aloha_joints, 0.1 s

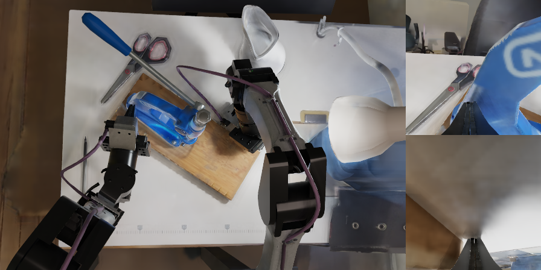R joints 6 133 94 -77 18 -34, 330 -248 15, -38 -35 -85, 70 -72 -2, 0. L joints -33 116 28 78 -23 -11, 396 51 91, 97 -16 -16, -14 -98 12, 0. Camera 212 26 1004, 14 -14 -98, -2 -99 14
[-0.582, 2.033, 0.492, 1.368, -0.408, -0.193, 0.00, 0.101, 2.325, 1.649, -1.350, 0.315, -0.599, 0.00]

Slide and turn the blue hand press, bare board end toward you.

[-0.582, 2.049, 0.510, 1.353, -0.390, -0.155, 0.00, 0.137, 2.323, 1.644, -1.412, 0.299, -0.537, 0.00]
